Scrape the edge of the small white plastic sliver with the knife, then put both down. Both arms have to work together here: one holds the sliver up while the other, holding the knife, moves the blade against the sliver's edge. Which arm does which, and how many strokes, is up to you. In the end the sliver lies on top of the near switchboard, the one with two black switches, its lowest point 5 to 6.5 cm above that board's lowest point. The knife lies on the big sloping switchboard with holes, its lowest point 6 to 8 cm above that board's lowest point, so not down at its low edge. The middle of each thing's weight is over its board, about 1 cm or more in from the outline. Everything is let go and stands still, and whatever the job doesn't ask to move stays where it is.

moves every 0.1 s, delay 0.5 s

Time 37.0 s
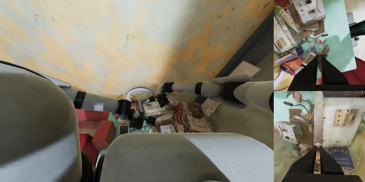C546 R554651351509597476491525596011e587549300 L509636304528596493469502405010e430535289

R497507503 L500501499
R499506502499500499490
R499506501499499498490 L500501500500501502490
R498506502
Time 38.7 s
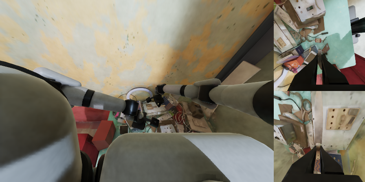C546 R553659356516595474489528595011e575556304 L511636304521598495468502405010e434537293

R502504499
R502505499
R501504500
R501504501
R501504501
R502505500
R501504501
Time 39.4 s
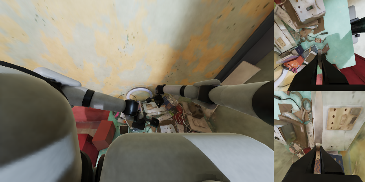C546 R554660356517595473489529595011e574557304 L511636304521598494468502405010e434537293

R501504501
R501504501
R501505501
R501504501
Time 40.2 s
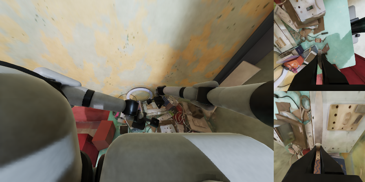C546 R555663355517595473489529595011e574559304 L511636304521598494468502405010e434537293

R501504501501499500490
R502504501
R502505501
R502504501
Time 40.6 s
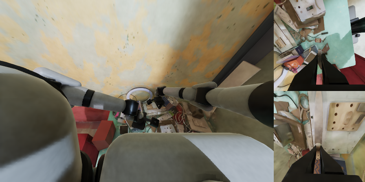C546 R555665355517595473489529595011e573560304 L511636304521598494468502405010e434537293

R501504500
R500504500
R500505500
R500505500
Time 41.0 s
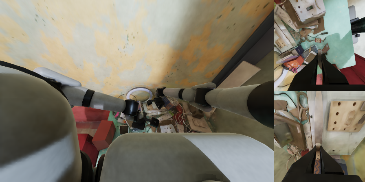C546 R556666355517595473489529595011e573561304 L511636304521598494468502405010e434537293

R500506500
R501505500
R501505499
R501507498
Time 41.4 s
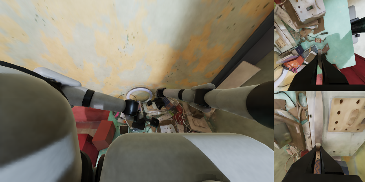C546 R556668355517595473489529595011e572561304 L511636304521598494468502405010e434537293

R500500500
R500500500
hold
hold
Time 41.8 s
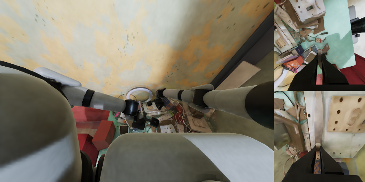C546 R556669355517595474489528595011e571562304 L511636304521598494468502405010e434537293

R500500499500500500514
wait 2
R501500501500500500490
R500500500500500500489
R500500500500500500494
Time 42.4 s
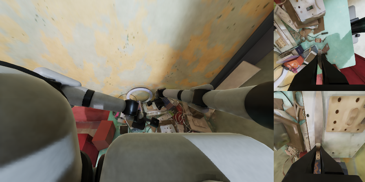C546 R556669356517595474489528595017e571562304 L511636304521598494468502405010e434537293

hold
hold
hold
R500500500500500500508
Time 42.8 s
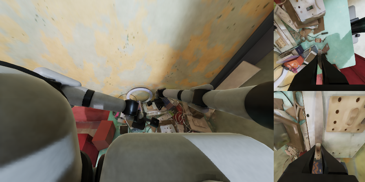C546 R556669355517595474489528595012e571562304 L511636304521598494468502405010e434537293

R500500500500500500508
R500499500500500500509
R499498501500500500506
R499493502500500500506
R498488503
R499490504
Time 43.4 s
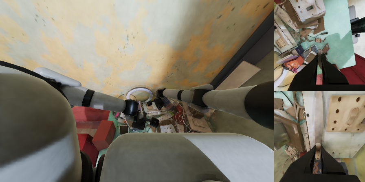C546 R556669355517595474489528595018e571562304 L511636304521598494468502405010e434537293

R504496502
R504500499
R504500499
R503500499
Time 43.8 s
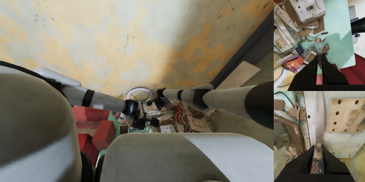C546 R554667356516595474488528595025e571562304 L511636304521598494468502405010e434537293

R502500499
R502500499
hold
hold
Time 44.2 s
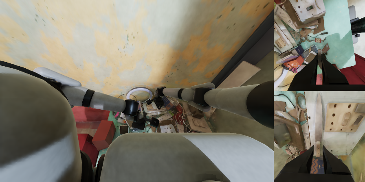C546 R555666357516595474488528595025e572561304 L511636304521598494468502405010e434537293

hold
hold
R499485503
R498470505
R498464510
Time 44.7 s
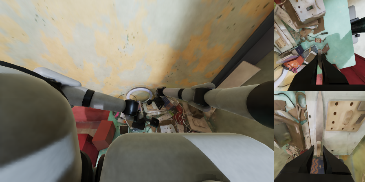C546 R555666356517595474489528595025e573559304 L511636304521598494468502405010e434537293

R507466503503501501500
R515469492504502501500
R522471490504502501500
R524471492504503501500
R523472491505503501500
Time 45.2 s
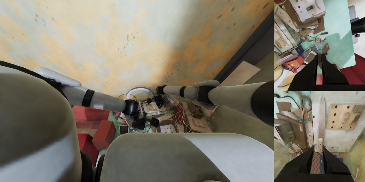C546 R554657358517595474488528595025e577555304 L511636304521598494468502405010e434537293

R521474489505502502500
R523475487504502502500 L512503501501501502490
R526476487504502501500 L523505503501501504490
R526477487504502501500 L532505501501502503490
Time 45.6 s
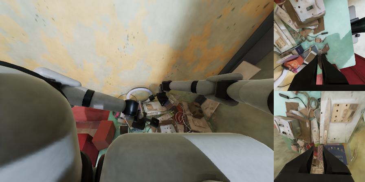C546 R560645353514596477490524597025e588545300 L511636304521598494468502405010e434537293

R527480487504502502500 L533504503501502502490
R529483486505502502500 L531506502501501503490
R529485485504502502500 L530505502501501503490
R529489484504502502500 L532504501500501503490
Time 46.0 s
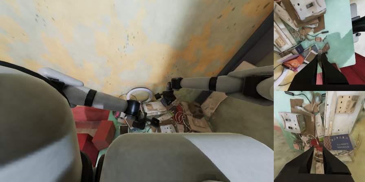C546 R568635347511598482492519598025e599535293 L513638304516599495467501406010e438539296

R529491485504501502500 L531505502500501503490
R530493484503501502500 L532504502501501503490
R530493484504502502500 L531505501501501504490
R530493485504502502500 L532505503501501504490
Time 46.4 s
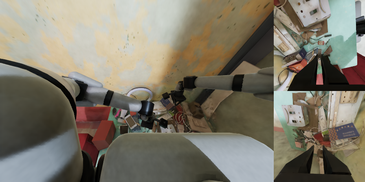C546 R579628340508599486495514599025e607527283 L524640306511599498465502406010e450547302

R529494485503501503500 L532505503501501503490
R530494485504501503500 L530508502
R530494484504502502500 L529511500501501500490
R528495484503502502500 L525512499
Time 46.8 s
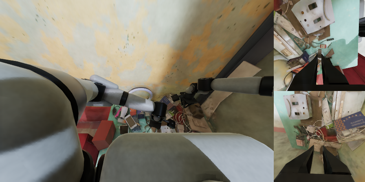C546 R593625333506599492497509600025e613520271 L536643308502600499464500407010e465553306

R516496492 L517508497
R512497494502500501500 L512508497
R511497494503500501500 L510510499e513502498
R513497493 L509511498e513502498
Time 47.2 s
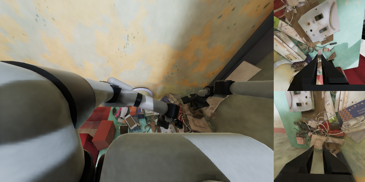C546 R604623327503600495499505600025e615516263 L546646310500600500464500407010e476556307

R512497495 L511507498
R509498497502499501500 L510505499
R507498498 L506505498
R507499498 L505505498
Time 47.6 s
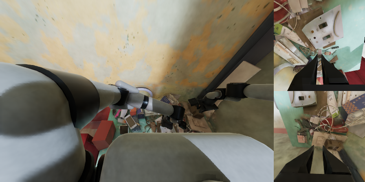C546 R610622323501600497499503600025e616514257 L551650310499600500464500407010e482559306

R505500498 L505504499
R504500499501500501500 L505504498
R505500498 L505504498
R504499498 L504504498
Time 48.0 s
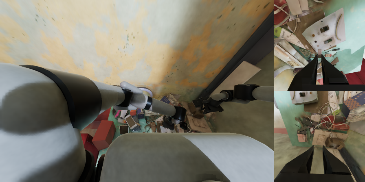C546 R614621321500600499500501600025e616512254 L554652310499600500464500407010e486560305

R502500499 L503503498
L502502498
L502502498
L502501499
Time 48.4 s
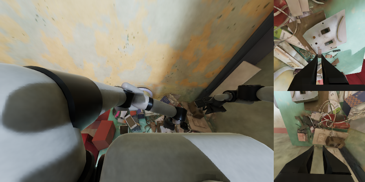C546 R616621320500600499500501600025e616512253 L555653310500600501464500407010e487560305

L501501498
hold
hold
hold
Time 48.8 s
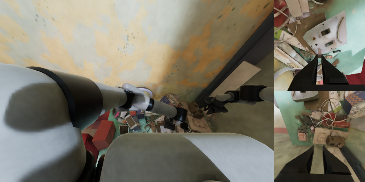C546 R617620320500600499501501600025e616512252 L556654310500600501464501407010e488561304

hold
hold
L500502500
L501504500
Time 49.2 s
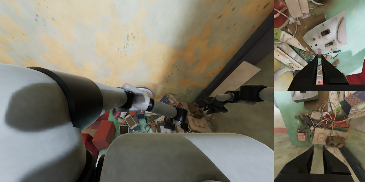C546 R617621320500600500500500600025e616512252 L556654309500600500464500407010e488561304

L501506500
L501504501
L501503501
L501504501
L501505501
L501503500
L501503501
L501504501
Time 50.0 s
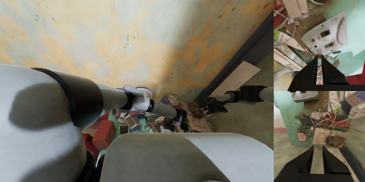C546 R617621320500600500500500600025e616512252 L556656309500600500464500407010e488562304

L501505501499500501490
L501503500
L502503500
L502504500
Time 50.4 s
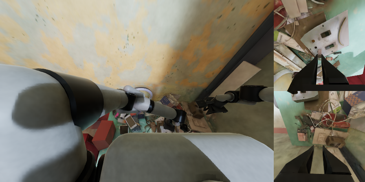C546 R617621320500600500500500600025e616512252 L557657309500600500464500407010e489563303

L501505501
L500503500
L500503500
L500504500
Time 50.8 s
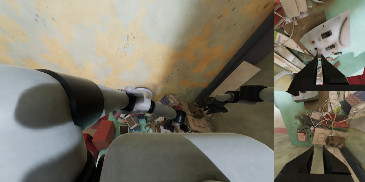C546 R617621320500600500500500600025e616512252 L557659309499600500463499407010e490563303

L500505500
L501505500
L501505501
L501505501
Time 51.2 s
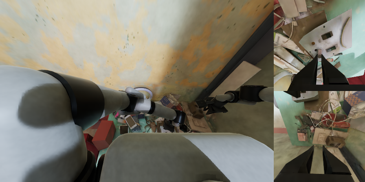C546 R617621320500600500500500600025e616512252 L557661309499600499463499407010e491565302

L500500500
L500500500
hold
hold
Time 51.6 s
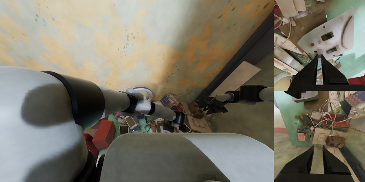C546 R617621320500600500500500600025e616512252 L557662309500600500463499407010e491565302

L498500501500500500515
L498500501500500500514
L499499500500500500512
L500499501
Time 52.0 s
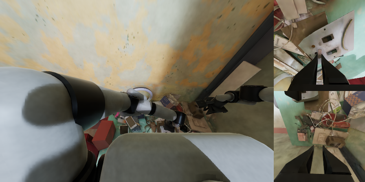C546 R617621320500600500500500600025e616512252 L558662309500600500463500407010e492565302

L499492502
L499485501
L498466501
L496451502
L484449504
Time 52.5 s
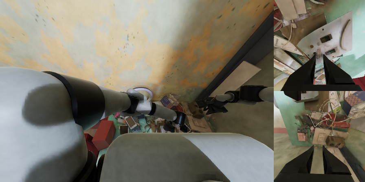C546 R617621320500600500500500600025e616512252 L558662309500600499463499407022e491565302

L471455501
L459461502
L460461503
L477476504
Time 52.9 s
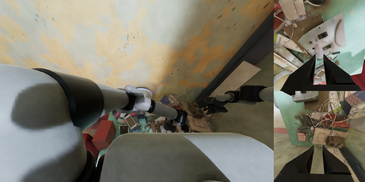C546 R617621320500600500500500600025e616512252 L557651308500600499462499407022e487560305

L492492505
L500498503
L502498502
L502498501
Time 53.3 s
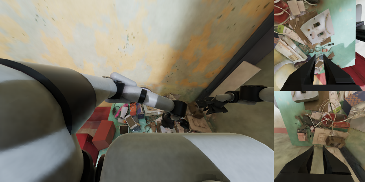C546 R617621320500600500500500600025e616512252 L544634306500600498462498408022e476550308

hold
hold
hold
hold
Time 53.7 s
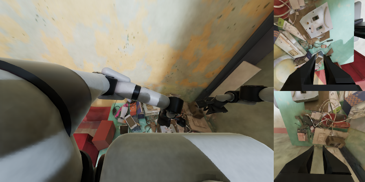C546 R617621320500600500500500600025e616512252 L542632307500600499463499407022e471547309

hold
hold
hold
hold
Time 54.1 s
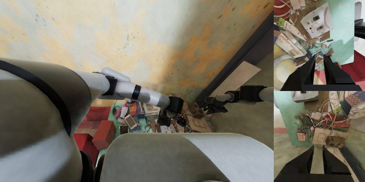C546 R617621320500600500500500600025e616512252 L542632307500600499463499407022e471547309

hold
hold
hold
hold
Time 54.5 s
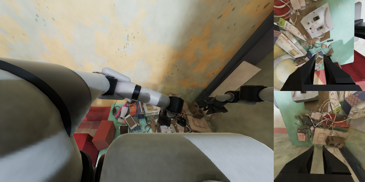C546 R617621320500600500500500600025e616512252 L542632307500600499463499407022e472547309

hold
hold
hold
hold
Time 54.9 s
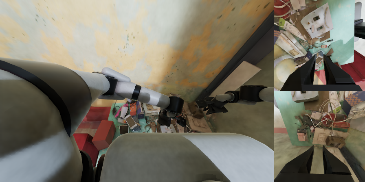C546 R617621320500600500500500600025e616512252 L542632307500600499463499407022e472547309

done
